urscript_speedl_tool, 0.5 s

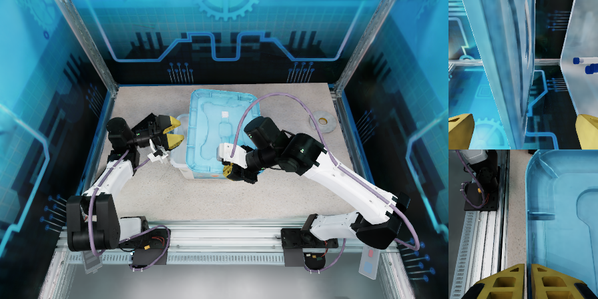R 5 654 298, -73 69 0, 0 -1 100, 2. L -153 675 458, 97 0 26, 0 100 0, 74. Camera 959, 0 87 50, 100 0 0

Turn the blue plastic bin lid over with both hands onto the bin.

speedl(in_tool([-0.001, 0.000, -0.001, 0.00, 0.00, 0.00]), a=5) # right
rq_move(255) # right
speedl(in_tool([0.000, 0.000, 0.000, 0.00, 0.00, 0.00]), a=5) # left
rq_move(50) # left
